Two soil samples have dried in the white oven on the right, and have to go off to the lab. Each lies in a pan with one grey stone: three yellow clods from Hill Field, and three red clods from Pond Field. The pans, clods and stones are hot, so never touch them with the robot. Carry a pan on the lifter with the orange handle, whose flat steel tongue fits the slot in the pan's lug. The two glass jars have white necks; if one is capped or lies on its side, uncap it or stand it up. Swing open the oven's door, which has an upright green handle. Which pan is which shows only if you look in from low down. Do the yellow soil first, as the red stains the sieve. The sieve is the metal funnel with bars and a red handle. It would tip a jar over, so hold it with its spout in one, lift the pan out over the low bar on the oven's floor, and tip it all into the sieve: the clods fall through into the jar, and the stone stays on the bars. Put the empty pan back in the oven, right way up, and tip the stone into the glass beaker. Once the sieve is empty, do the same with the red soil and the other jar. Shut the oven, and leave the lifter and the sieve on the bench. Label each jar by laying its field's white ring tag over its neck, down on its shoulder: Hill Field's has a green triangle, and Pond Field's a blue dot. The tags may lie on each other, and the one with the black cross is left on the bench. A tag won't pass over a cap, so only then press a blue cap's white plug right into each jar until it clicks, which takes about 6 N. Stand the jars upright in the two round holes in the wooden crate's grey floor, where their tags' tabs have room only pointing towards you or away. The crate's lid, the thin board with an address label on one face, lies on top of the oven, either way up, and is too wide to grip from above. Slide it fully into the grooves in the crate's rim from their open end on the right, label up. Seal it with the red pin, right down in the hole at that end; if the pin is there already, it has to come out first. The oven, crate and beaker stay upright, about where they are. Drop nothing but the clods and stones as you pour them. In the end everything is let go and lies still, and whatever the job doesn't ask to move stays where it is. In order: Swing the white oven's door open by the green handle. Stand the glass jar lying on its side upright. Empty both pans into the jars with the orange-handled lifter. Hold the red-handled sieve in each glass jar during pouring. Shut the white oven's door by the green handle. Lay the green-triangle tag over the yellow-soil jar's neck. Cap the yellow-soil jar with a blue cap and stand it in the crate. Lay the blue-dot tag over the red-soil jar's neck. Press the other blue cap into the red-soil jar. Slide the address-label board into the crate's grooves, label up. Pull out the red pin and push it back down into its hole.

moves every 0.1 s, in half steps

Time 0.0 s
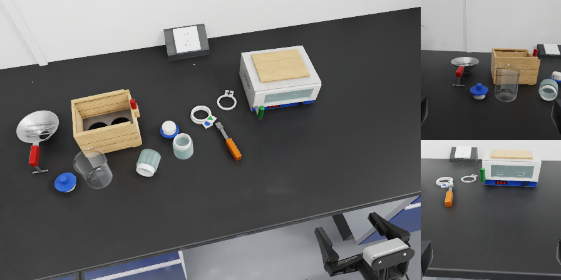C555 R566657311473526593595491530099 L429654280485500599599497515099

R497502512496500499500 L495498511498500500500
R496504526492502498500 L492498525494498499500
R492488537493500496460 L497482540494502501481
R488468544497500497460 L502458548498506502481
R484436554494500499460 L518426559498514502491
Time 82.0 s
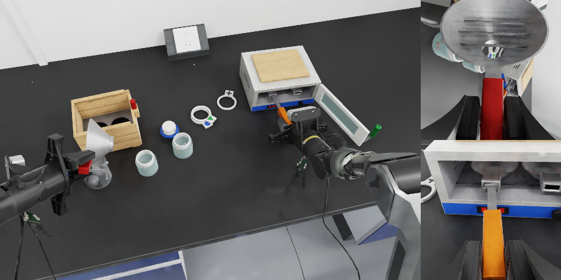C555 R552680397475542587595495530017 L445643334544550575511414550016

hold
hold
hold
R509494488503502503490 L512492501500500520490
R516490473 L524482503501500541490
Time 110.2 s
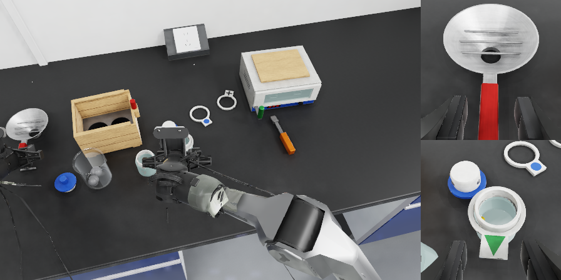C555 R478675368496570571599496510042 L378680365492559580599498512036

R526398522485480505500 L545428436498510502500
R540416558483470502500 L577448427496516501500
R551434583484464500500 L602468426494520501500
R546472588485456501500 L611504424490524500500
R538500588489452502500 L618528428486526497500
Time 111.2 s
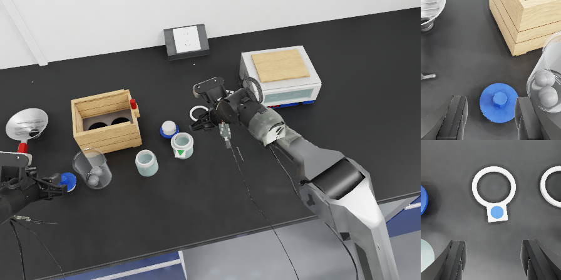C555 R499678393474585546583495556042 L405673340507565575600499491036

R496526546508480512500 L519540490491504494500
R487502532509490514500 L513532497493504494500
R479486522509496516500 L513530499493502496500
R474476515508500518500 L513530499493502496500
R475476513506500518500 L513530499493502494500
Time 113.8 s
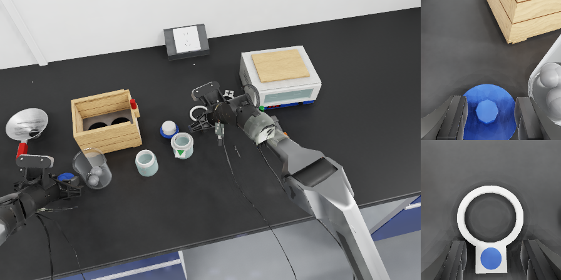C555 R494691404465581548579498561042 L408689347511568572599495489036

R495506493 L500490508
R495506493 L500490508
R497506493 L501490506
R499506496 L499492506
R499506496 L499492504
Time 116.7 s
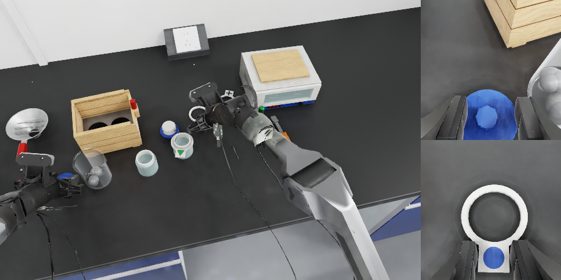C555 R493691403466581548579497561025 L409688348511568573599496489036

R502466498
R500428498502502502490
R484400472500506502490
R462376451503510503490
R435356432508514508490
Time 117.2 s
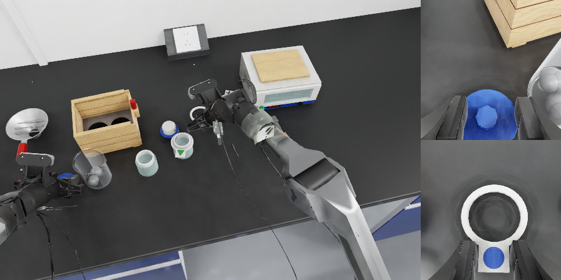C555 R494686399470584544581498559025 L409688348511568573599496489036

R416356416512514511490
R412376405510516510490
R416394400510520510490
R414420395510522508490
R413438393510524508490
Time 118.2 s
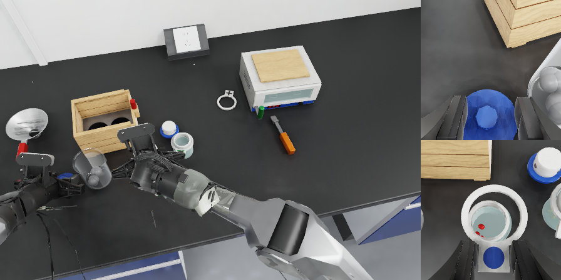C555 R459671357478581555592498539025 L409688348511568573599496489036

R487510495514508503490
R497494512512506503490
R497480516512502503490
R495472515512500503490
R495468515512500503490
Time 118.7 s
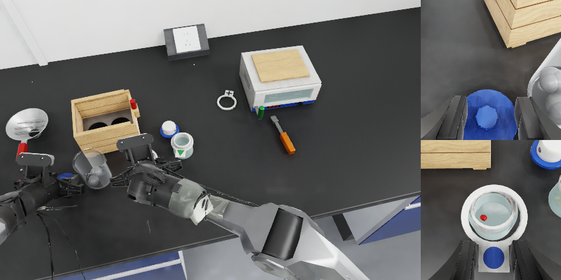C555 R458676355481580556593497536025 L409688348511568573599496489036

R495468515512500503490
R495468515512500503490
R495472511509500504490
R496480507507500504490
R497486503
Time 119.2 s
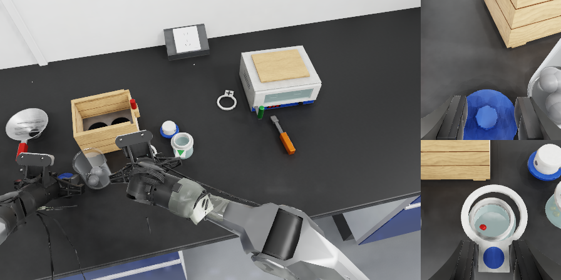C555 R458673357481578560593496535025 L409688348511568573599496489036

R498488500
R498492498
R500494498
hold
hold
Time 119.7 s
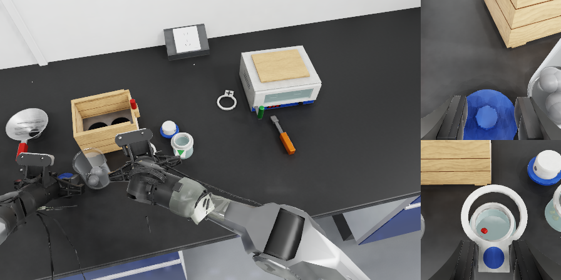C555 R458672357480577561594497535025 L409688348511568573599496489036

hold
hold
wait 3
R498504500
R496508499
R496512499500500498490
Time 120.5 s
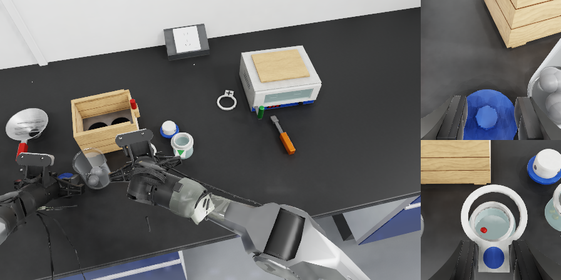C555 R458672357480577561594497535025 L409688348511568573599496489036

R496516499
R498516500
R498514500
R500514500
R500514500
R500514502
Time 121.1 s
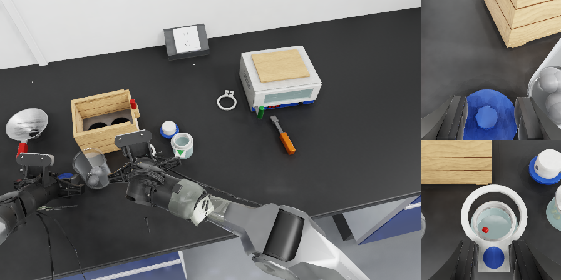C555 R457672357480576561594497535025 L409688348511568573599496489036

R500514502
R500512500
R500506500
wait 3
R498504500
R498512500502500498490
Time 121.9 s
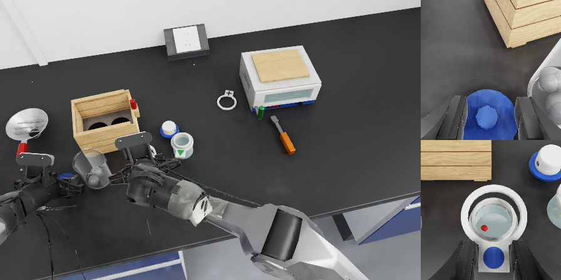C555 R457674357480577561593496535025 L409688348511568573599496489036

R498514500
R500516500
R502516500
R502516500
R502518500
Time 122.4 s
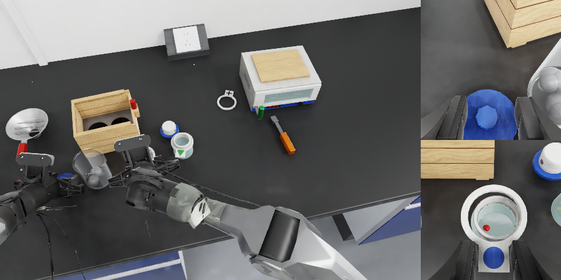C555 R456676357480576562593495536025 L409688348511568573599496489036

R502520500
R504522501
R504524501
R504524501
R504518501
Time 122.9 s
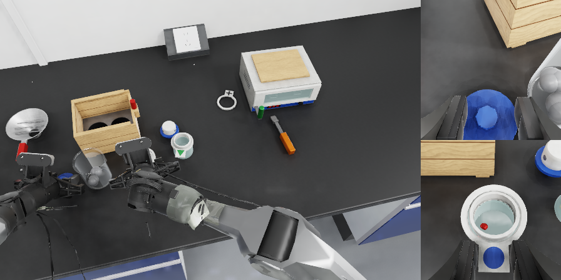C555 R456679357480576562593495536025 L409688348511568573599496489036

R504512499
R504508499
R504506501
R504506501
R504506501
R504504501
R504502501
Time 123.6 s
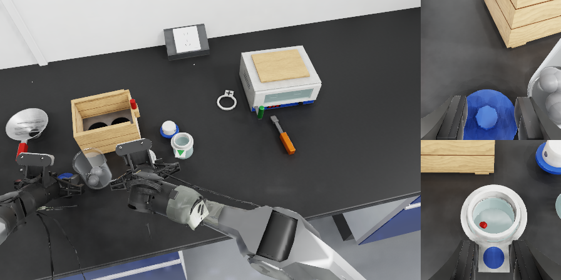C555 R456680357480576562593495536025 L409688348511568573599496489036

hold
hold
R502502500500502500518 L502500500500500500471
R502500500500502500518 L500500500500500500471
R502500500500500500512 L500500500500500500485
L500500500500500500491
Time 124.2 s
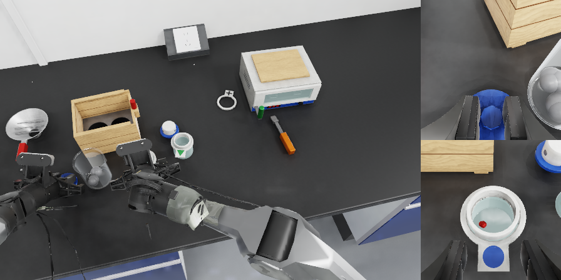C555 R457680357481576562593495535042 L409688348511568573599496489017

L500500500500500500491
R500496502 L500500500500500500491
R500496502
R500496502
R500496502
R506464489498502502500 L499464494
R516432475495502503500 L497428487502500502490
R546416504493504503540 L488396461503490503490
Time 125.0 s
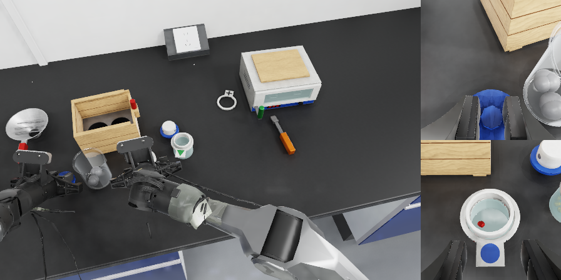C555 R458674356480577561594497535050 L409681346510568573599498488017

R574418537491504502540 L481382438505482503490
R599438573491504502539 L487380421507474504490
R615458591489506502520 L496386415507472504490
R612466596491504504507 L523400431510476502490
R602466594494502507500 L542412448510482502490
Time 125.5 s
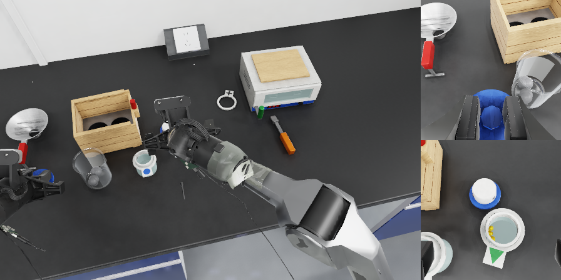C555 R478662370482579558595499530096 L410656332500563578600500500017

R596466593498502510500 L580448491506494501490
R594468592499502512500 L605478523500504498490
R594466594503502515500 L619508553498510500490
R593464598507502516500 L623516572500514500490
R591472600509502516500 L624528589502516502490
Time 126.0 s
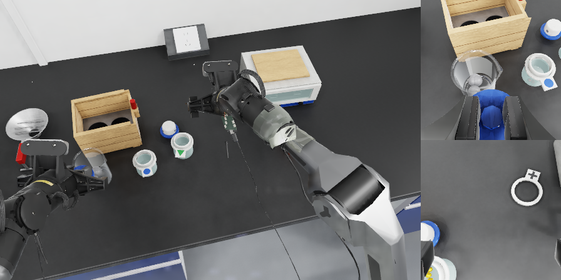C555 R502656391482579559597503526096 L433651332506567574600497495017

R588478603511502517500 L625534595502516502490
R587478605515502518500 L628536600505516503490
R587482609517500516500 L630538600508516502490
R589484610521500517500 L630540598510516500490
R588480612523502515500 L632538599512516501490
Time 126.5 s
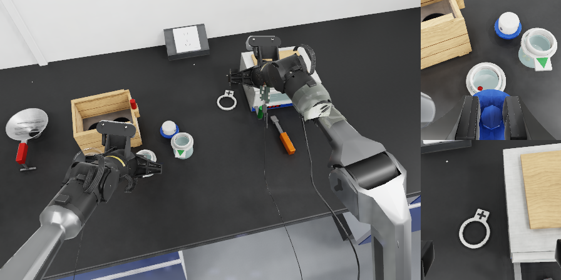C555 R527653412480574565597506522096 L459662346513573567599497484017

R588478612528502514500 L619528592516514500490
R590478614531502515500 L608520585519512498490
R588476612536502514500 L587510568519510496490
R590474612540502513500 L573500557520508494490
R576474601541502511500 L550488542520508494490
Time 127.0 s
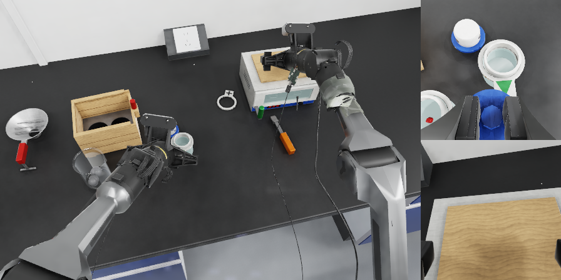C555 R552655436481561577598504521096 L477673357515574565598497481017

R563472587541502511500 L533476534520508494490
R532486560533500509500 L522472529521508496490
R506496536525498509500 L520468529521508496490
R489484522520498511500 L521470527521508496490
R482472515516500512500 L521470527521508496490
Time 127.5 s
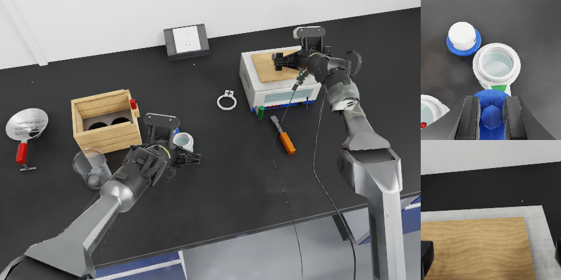C555 R561661444482554582598500522096 L478673359516573566598497480017

R483464511513500513500 L519474525519506496490
R483460511513500513500 L517478518513504497490
R483460511513500513500 L512484513509504498490
R483460511513502513500 L507490508505502497490
R486464509514502511500 L503496503
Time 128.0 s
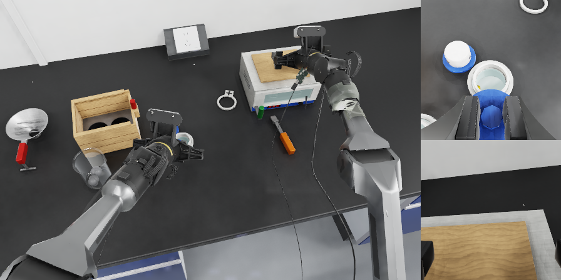C555 R560659445481551584598501521096 L480670362519568571597497477017

R490472506510500508500
R493482503505500505500
R494490499
R498492498
R498492498
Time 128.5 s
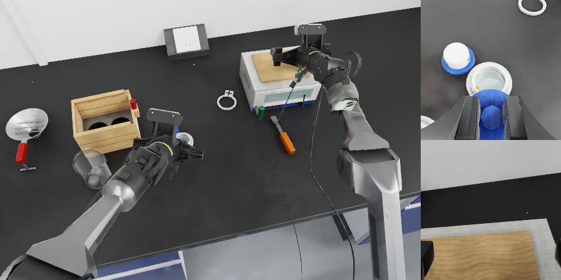C555 R559657445480548585598504521096 L481670362519568571597497477017

R500494498
hold
hold
R500504500
R500504500
hold
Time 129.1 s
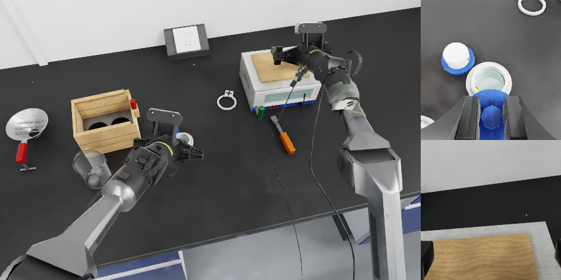C555 R559656445480547586598504521096 L481670362519568571597496477017

hold
hold
hold
hold
hold
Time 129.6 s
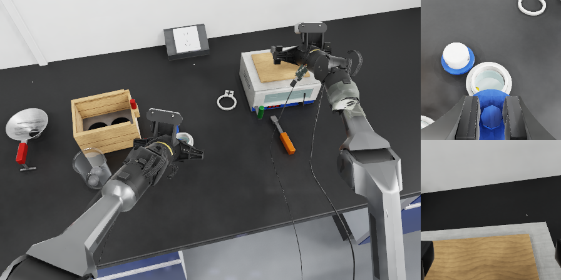C555 R559655445480547586598504521096 L481670362519568571597496477017

R500504500
R500506500
R500516500 L503502515500500508490
R498528500 L505504532500498516490
R498536502 L510502547503498523490
R496532501 L513498552505498526490
R495526503 L514492548505500522490
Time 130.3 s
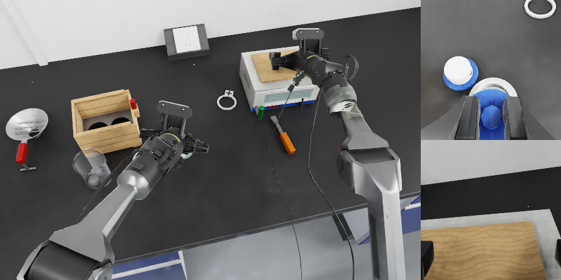C555 R559661445480549585598504521096 L482672370512569572597507477017

R498526502 L513488542506500518490
R500516502 L507486524505500513490
R502508502 L502486511504498509490
R502504500 L498484502503498505490
R502504500 L498482502
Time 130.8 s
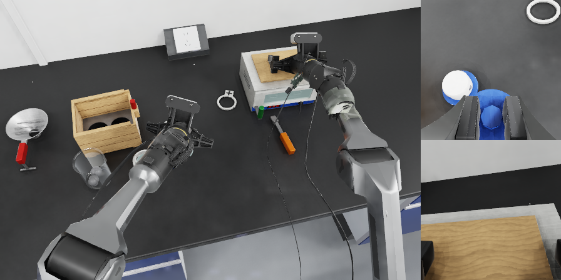C555 R558664445480548585598504521096 L484673374509568573596513476017

R502504500 L498482502
L498482502
L498486500
L498490500
L498492500
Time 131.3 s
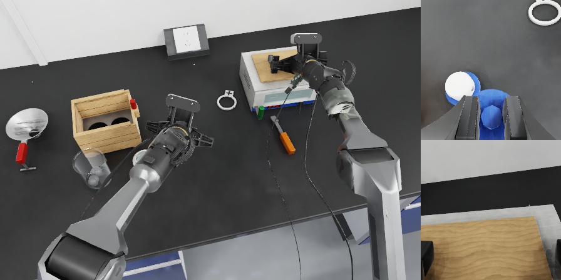C555 R558664445480547586598503521096 L483672374507568573596514477017

L500492500
L500492500
L500492500
L500494500
L500496500
L500496500
hold
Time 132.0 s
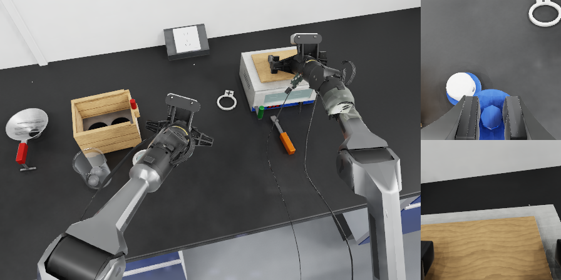C555 R558664445480547586598503521096 L483671374507567573596514477017

hold
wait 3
R492496498 L502506500
R485488495500498498500 L504514501
R475490492 L504516501500500498490
R465492490 L504520501
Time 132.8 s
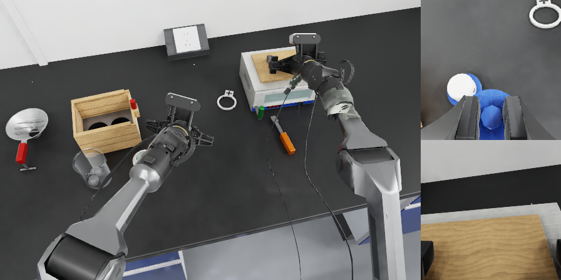C555 R557663444480548586598504521096 L483671374507567574596514478017

R459492491 L504524501
R455492490 L502526500
R449492489 L498528500495500493490
R445494488 L494532501494500489490
R441494487 L491530502492500480490
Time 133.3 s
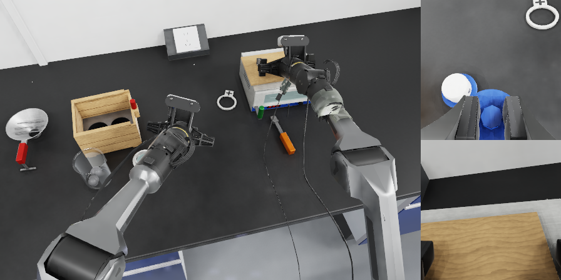C555 R548664442480549585598503521096 L484672374510567574597510477017

R437494486 L487524505493500476490
R451494489 L487520505493500478490
R464494494 L491516504494500480490
R490478500504500501500 L495510503497502487490
R508462502 L499508504500500492490
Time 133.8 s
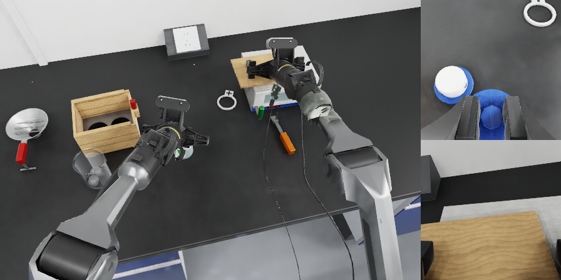C555 R542663439480549585598504521096 L483674374517569571597499477017

R510456502 L499508504
R505448503 L499508504
R507450508507498497500 L499506504
R507456508509498498500 L498506502
R508464508509500498500 L498506502
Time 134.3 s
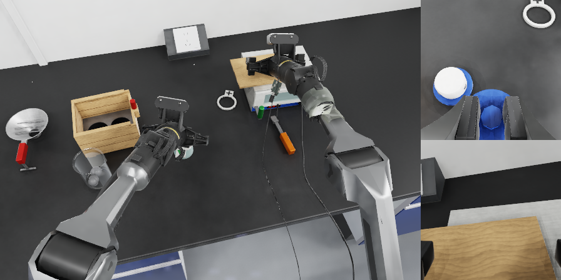C555 R541660439479551583598506521096 L483675375518568571597498477017

R508470508509500498500 L498506502
R510472508509500496500 L500502500
R510472508509500496500
R508474508507500497500
R507480506507500497500
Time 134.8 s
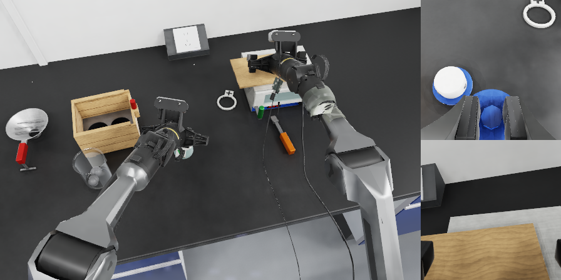C555 R542658440479549585598506521096 L483675375519568571597497477017

R503488503
hold
hold
hold
L498514502500502502490
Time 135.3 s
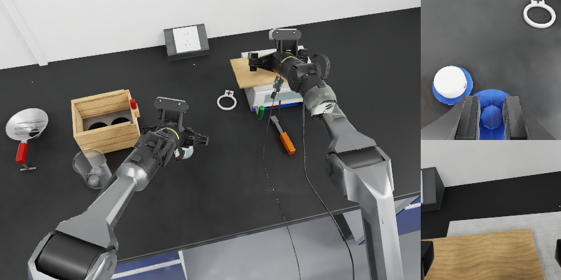C555 R542657440479548585598505521096 L483675375519568571597497478017

L498528502499502506490
L495536497495502505490
L493542492493502505490
L491552486488500508490
L486564479482500508490
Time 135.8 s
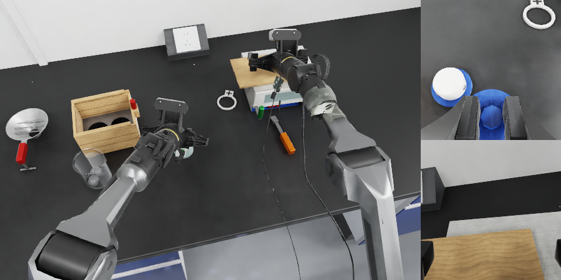C555 R542657440479548585598505521096 L483676375519567572597497477017

L485572474479498510490
L484582470477498511490
L483588466475498511490
L483578468475498511490
L481588463473500512490
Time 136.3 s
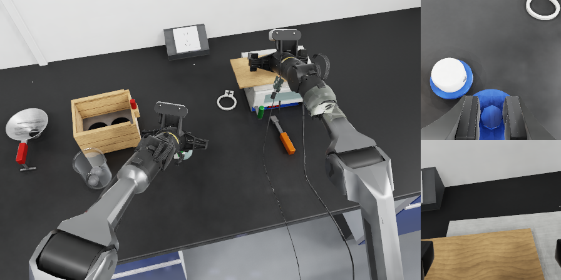C555 R542657440479548585598505521096 L482679374518568571597497478017

L480598459470500514490
L479606454468498514490
L480612451465496511490
L481614449465496511490
L479616448463498512490
L479616448463498512490
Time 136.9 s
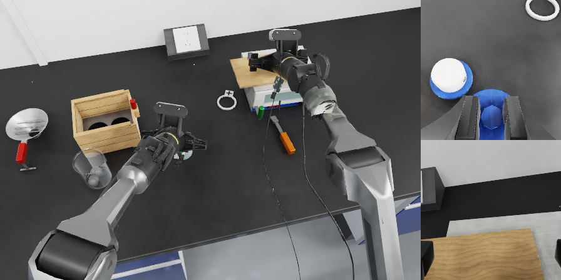C555 R542657440479548585598505521096 L482679374519568571597497477017

L479616448463498512490
L479616448463496512490
L479616448463496512490
L479616448463496512490
L479616448463496512490
L479616448463496512490
L479616448463496512490
L484586462473498512490
L487558475481500510490
L492542482486500509490
L494528489490500506490
R470496479496494499465 L497514495495500505490
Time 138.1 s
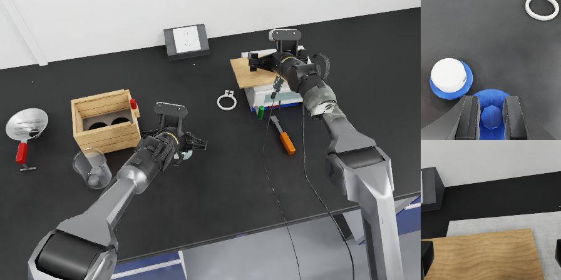C555 R542657440479548585598505521089 L482679374519568571597497477017

R441490460493488496465 L500498502502502502490
R409480437491482494480 L505480507504502501490
R386476422489476494500 L510464512507500497490
R380484412488474491500 L504440509507500497490
R380492410488474489500 L497422503504498499490
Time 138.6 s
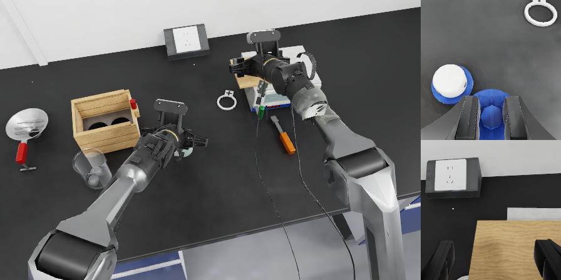C555 R523650426470552580594502534062 L483676375519567571597496478017

R383510409486474489500 L473390500508494500490
R385524409484474488500 L451358501516490501490
R387542410483472486500 L430336503523484499490
R391554410481472486500 L417330504527480498490
R393574411479472483500 L411336503528478496490
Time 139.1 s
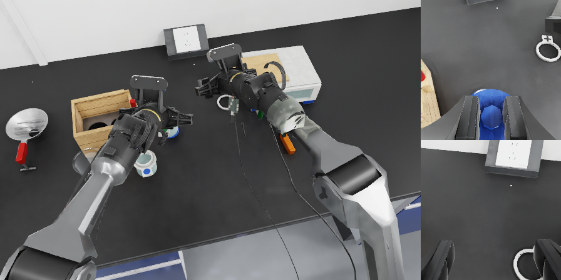C555 R498653407459559569585498552062 L472652375513560579599496487017

R394590413479474483500 L407342504528476496490
R398594416479476483500 L398354508527472498490
R403600419479476483500 L387362512525468497490
R419598431481480484500 L370406525518462500490
R431588440485482484500 L357448534510456502490
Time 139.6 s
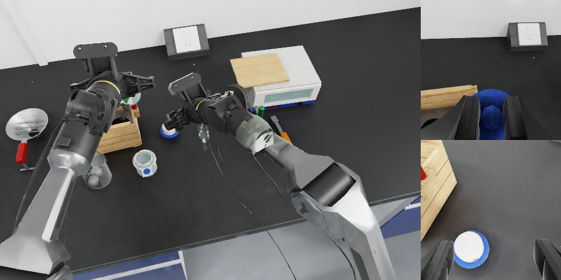C555 R478665391453568557576497565062 L454630379499549587600493505017

R454562459488488489500 L360504543501456504490
R471544473492492492500 L368556549493458505490
R487532485493496492500 L394578544489466506490
R496528491493498494500 L412576538489472506490
R499528494493498494500 L437554527493480505490
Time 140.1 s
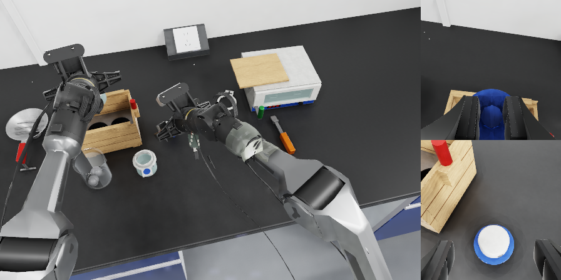C555 R471669386452570553572497570062 L429643387475554580594494534017

R501530494491498494500 L455534519495484503490
R501530494491498494500 L474506509499490504490
R503530495491500494500 L483488502503494507490
R503524495493500496500 L488476497505498507490
R503514497 L488472497505498507490
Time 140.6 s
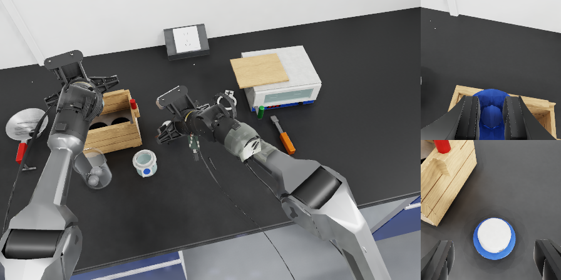C555 R472672385453572551571497570062 L426649389471557577592494538017

R500506498 L490474498504500509490
L488472497504500509490
L490476498503500507490
L494478499
L496480499
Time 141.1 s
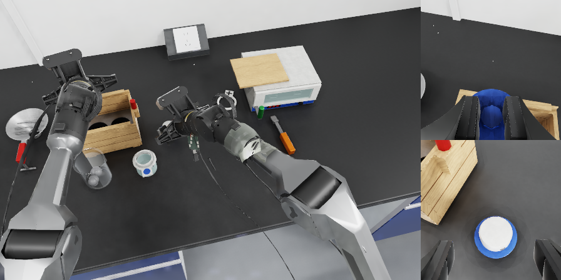C555 R471673385453573550571497570062 L425647389470555578592496538017

L497486497
L498494498
hold
hold
hold
